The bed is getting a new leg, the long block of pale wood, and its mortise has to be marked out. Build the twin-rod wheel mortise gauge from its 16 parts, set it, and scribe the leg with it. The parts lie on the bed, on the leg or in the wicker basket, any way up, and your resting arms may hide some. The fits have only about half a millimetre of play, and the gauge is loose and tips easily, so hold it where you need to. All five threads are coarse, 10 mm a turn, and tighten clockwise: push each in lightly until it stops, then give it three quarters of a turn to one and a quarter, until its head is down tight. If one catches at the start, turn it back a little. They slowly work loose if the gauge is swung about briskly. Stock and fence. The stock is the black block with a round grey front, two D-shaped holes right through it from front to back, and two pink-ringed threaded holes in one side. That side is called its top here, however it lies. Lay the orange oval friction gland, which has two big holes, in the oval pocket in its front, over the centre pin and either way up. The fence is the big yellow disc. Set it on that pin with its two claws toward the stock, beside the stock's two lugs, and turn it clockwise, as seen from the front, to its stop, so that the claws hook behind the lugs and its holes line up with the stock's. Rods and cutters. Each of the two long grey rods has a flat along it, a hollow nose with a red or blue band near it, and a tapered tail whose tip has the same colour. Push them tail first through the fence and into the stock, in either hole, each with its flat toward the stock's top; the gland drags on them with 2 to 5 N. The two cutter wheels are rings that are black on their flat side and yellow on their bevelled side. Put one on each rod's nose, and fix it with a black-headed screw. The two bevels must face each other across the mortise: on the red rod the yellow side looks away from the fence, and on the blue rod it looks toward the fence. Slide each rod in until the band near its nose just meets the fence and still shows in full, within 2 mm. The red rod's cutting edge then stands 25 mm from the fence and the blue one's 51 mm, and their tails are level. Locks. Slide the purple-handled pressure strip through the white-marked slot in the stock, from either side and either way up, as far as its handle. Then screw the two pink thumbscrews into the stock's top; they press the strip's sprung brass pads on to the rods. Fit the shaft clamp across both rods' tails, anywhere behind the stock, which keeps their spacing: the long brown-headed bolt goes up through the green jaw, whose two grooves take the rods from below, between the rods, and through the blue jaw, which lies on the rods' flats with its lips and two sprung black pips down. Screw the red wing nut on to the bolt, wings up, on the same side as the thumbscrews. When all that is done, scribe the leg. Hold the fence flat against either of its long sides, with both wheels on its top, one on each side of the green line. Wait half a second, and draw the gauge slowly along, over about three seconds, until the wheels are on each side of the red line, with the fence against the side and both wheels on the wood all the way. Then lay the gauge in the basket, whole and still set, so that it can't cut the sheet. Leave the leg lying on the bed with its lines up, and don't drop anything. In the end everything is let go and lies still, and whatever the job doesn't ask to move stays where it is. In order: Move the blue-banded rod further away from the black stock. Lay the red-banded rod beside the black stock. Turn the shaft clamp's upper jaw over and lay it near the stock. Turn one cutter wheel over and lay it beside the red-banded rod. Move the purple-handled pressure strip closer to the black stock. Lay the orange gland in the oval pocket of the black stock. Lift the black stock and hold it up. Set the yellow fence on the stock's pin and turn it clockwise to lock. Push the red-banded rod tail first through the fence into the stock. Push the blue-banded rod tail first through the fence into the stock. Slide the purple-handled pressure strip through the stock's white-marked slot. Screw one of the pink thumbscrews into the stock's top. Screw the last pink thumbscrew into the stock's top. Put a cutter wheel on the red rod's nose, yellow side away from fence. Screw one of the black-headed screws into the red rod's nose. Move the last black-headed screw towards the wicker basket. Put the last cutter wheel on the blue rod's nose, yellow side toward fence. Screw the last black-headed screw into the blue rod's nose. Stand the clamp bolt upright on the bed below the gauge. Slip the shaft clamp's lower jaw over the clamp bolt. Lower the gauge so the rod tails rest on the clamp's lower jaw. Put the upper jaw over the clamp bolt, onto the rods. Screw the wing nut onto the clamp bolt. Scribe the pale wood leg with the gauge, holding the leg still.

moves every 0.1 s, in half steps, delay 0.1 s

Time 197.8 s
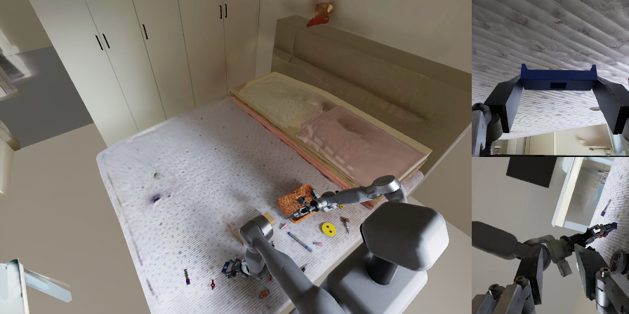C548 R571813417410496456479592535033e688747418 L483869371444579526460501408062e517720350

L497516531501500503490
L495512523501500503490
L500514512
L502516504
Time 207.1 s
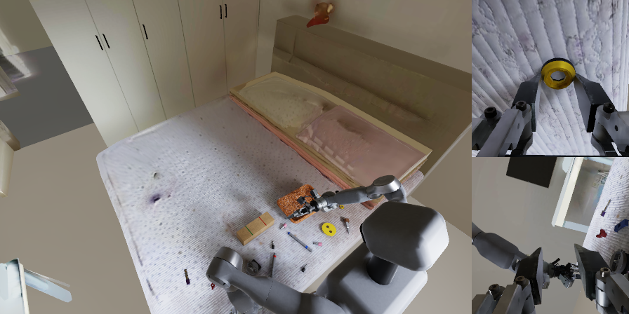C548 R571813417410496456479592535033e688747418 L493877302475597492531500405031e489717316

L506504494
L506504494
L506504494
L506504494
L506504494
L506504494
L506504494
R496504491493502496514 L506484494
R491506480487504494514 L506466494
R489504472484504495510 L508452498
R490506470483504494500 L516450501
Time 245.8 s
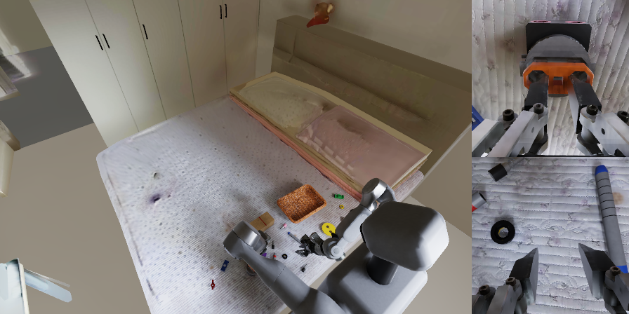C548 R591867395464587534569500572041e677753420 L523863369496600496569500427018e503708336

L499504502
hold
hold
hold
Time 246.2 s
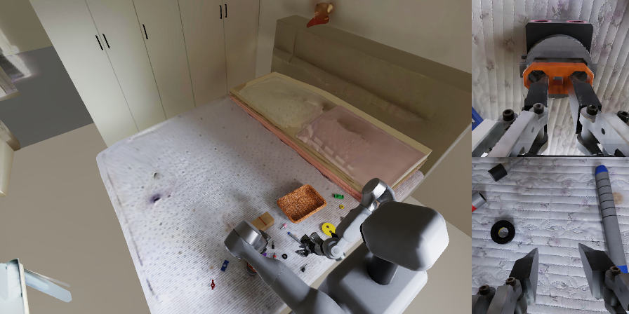C548 R591867395464587534569500572041e677753420 L522864370496600495569499427018e504709337

hold
L500502500
L500504500
L500506500
L500506500
L500506500
L499506502
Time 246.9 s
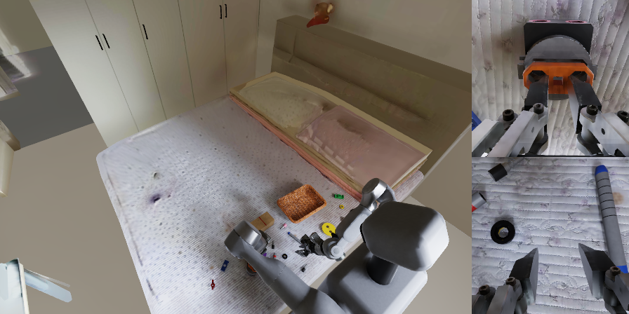C548 R591867395464587534569500572041e677753420 L523865369496600495569499427018e504710337

L499506502
L499506502
L499506502
L499508502
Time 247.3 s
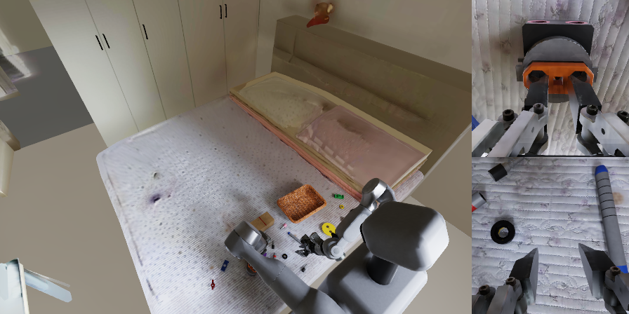C548 R591867395464587534569500572041e677753420 L523866369496600495569499427018e504711338

L499510502
L499510502
L497508501
L497508501
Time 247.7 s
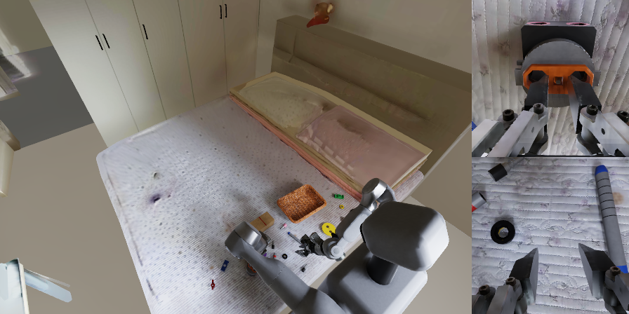C548 R591867395464587534569500572041e677753420 L523868369496600495569499427018e504713338

L499506502
hold
hold
hold
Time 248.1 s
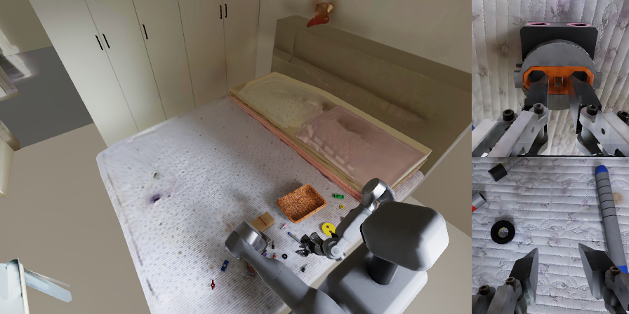C548 R591867395464587534569500572041e677753420 L523868369496600495569499427018e504713338

L499500502500500500514
L499500502500500500513
L499500502500500500510
hold
hold
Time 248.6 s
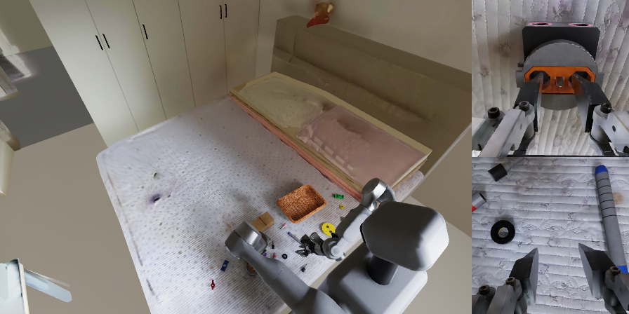C548 R591867395464587534569500572041e677753420 L522868370496600495569499427029e504713338

hold
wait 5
R477498495500486500540 L500478500
R455494488500470500540 L502458501
R445492494502464501532 L500446504
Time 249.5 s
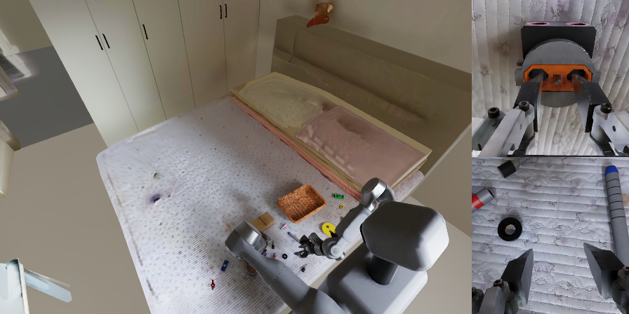C548 R588867393462587530564501577061e676753420 L523866369496600494568499427029e504711337

R448492496503464499514 L501444503
R448492496503464499500 L492448497515498491500
R447492495502464501500e483486508 L485454493530494483500
R447494497502464501500e483488508 L475460480532492480500
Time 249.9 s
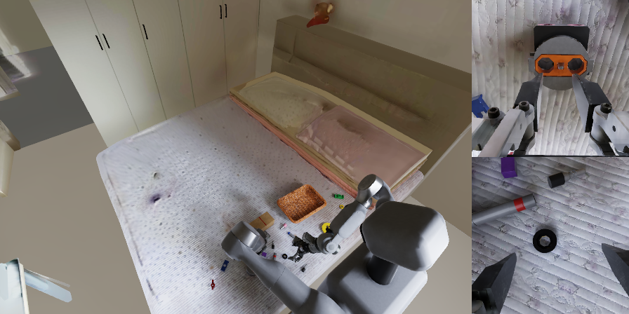C548 R578865390455587519540501592083e671749423 L521856371500600503569502428029e500702330

R447492497502466501500 L481462478532494480500
R444490498502464501500 L477462481532492480500
R446492496502464501500 L478464482532492480500
R445494501503464499500 L476464482532492480500e462508369
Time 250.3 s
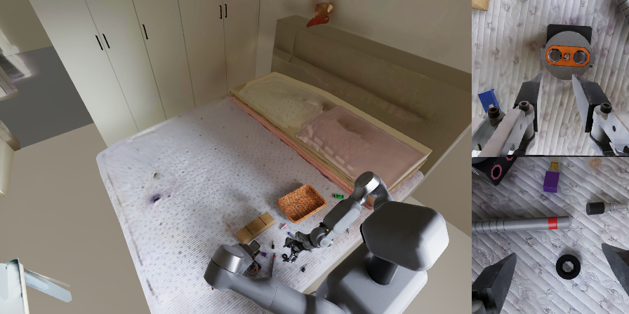C548 R567864387451587505513502599083e665746425 L517848368515595527573508432029e489698306

R444494498503464499500 L476464482532492480500e470518368
R443492500503464502500e458486507 L475464484532490480500
R447494497503464502500e455486504 L475464484532492480500
R447494497502466501500 L472464485532492480500
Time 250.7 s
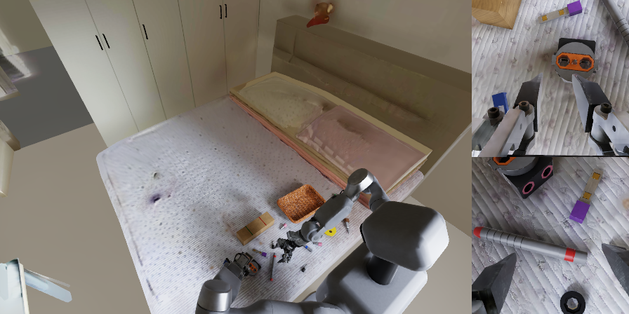C548 R556863384451587492485501599083e656742426 L512840365527582550577513438029e483702280

R444492498503464499500 L466466486532490483500
R445494501503464499500 L466466486532490483500e505544402
R443494500503464502500 L469466485532492480500e510548409
R445494501503466502500 L467464489533492481500
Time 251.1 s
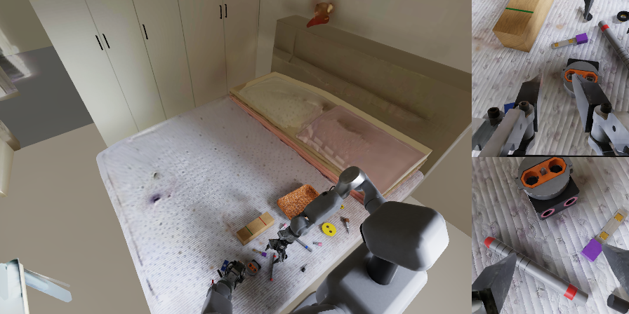C548 R546862381455587478459501591083e644738426 L508832362535563569582515445029e484708261

R448494500503468499500 L466466490531492484500
R464496505502480501500 L476484489516494489500
R468500506502482501500 L479484492515494491500e510536461
R475504498503478499500 L482474495522496488500e511542460
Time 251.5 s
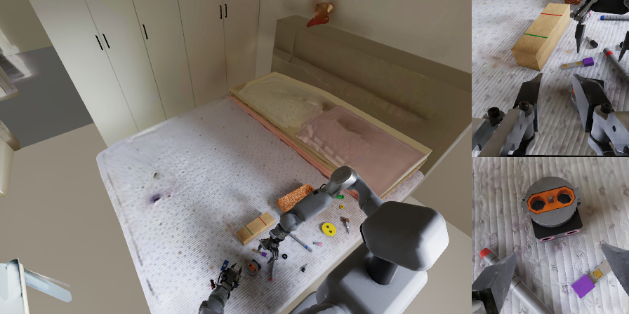C548 R537861379460586470441501581083e633735425 L503826360538545581586516451029e485715252

R467500500503480502500 L477482492519494488500
R477500502502488501500 L481490497510496495500
R488508504 L491496499e507516481
R490510501e499520497 L494496501e509516478
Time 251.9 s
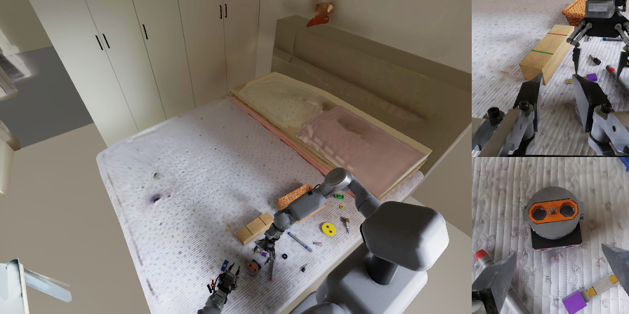C548 R533861378463587466432500574083e626735423 L501823358539534585587515454029e486721248

R492512497e502524497 L496496502
R494512494 L496498502
R494512498 L497498501
R492510497 Le508512484
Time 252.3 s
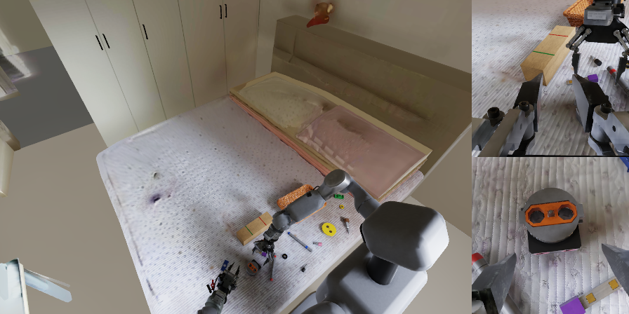C548 R531863377463587466432500573083e626738422 L501823359539534586588515454029e487723245

R492508497 Le507514481
R496506500 L497496501
hold
hold
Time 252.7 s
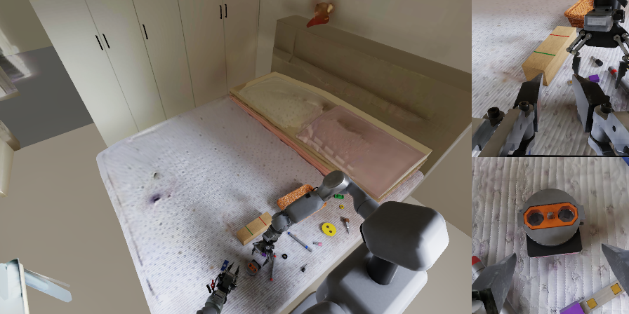C548 R530864377464587466432500573083e624739422 L500823359538534586588516455029e488724243

hold
hold
hold
hold
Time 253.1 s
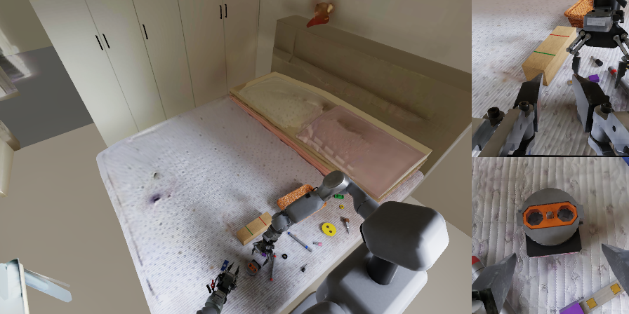C548 R530864377464587466432500573083e624739422 L500823359538534586588515455029e488724243

hold
hold
R495516492
R492532486
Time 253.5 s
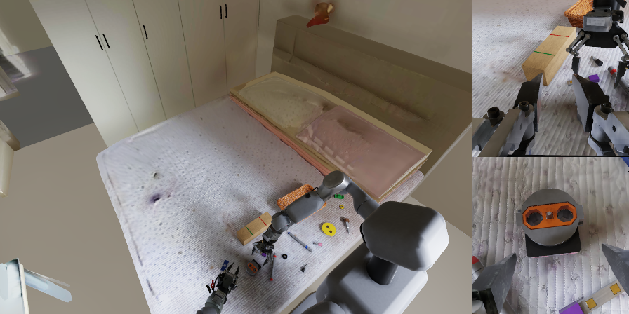C548 R530865377463587466432500574083e624739422 L500823359538534586588515455029e488724243

R498526485
R500524488498498499500
R497524493
R498526492e501534491
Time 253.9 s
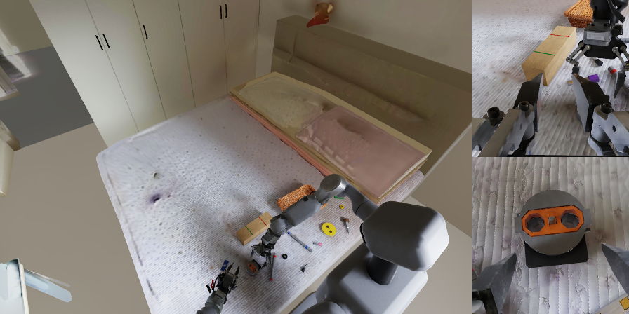C548 R528870374463586466432500573083e622743420 L500823359538534586588515455029e488724243

R501520491e507532493
R498514492
R497514498
R495514497
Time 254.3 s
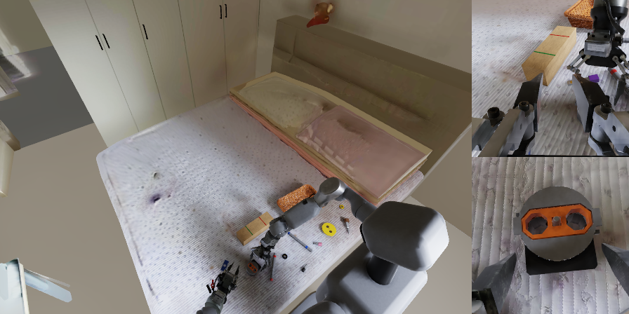C548 R528873373463586466432500573083e622748418 L500823359538534586588515455029e488724243

R497514493
R497512493e504522493
R499506497499500497460e507518497
R501502498498502499460
